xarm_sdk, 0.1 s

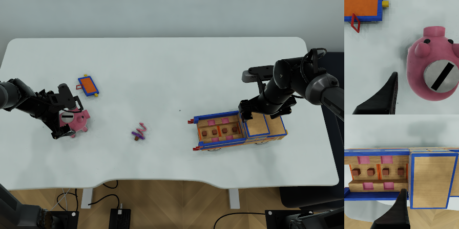R 295 -242 171, -2 1 -100, 15 -99 -1, 77. L 321 336 80, 14 -22 -97, -87 -50 -1, 97. Camera -3 6 854, 40 -1 -92, 0 -100 1
right.set_servo_cartesian([294.6, -242.4, 171.0, -179.2, 1.2, 8.5])
right.set_gripper_position(653)
left.set_servo_cartesian([321.5, 336.0, 80.4, -179.3, -14.9, -60.5])
left.set_gripper_position(828)

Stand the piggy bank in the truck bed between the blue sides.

right.set_servo_cartesian([294.7, -242.6, 171.0, -179.2, 1.2, 8.5])
right.set_gripper_position(659)
left.set_servo_cartesian([322.5, 330.1, 68.6, -179.5, -15.0, -61.2])
